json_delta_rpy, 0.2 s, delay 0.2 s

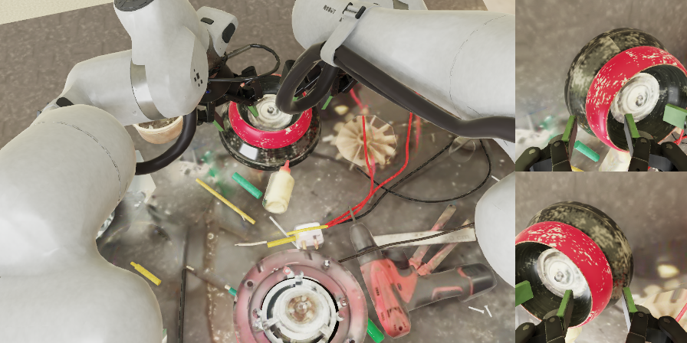R 705 -140 69, -2 32 -95, 0 -95 -32, 55. L 708 -16 70, -2 -33 -94, -1 -94 33, 54. Camera 136 103 973, 45 -12 -88, -26 -96 0

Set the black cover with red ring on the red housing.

{"right": {"grip": 0.63}, "left": {"position": {"x": 0.0, "y": 0.2, "z": -0.3}, "rotation": {"roll": 0.0, "pitch": 0.1, "yaw": 0.1}}}
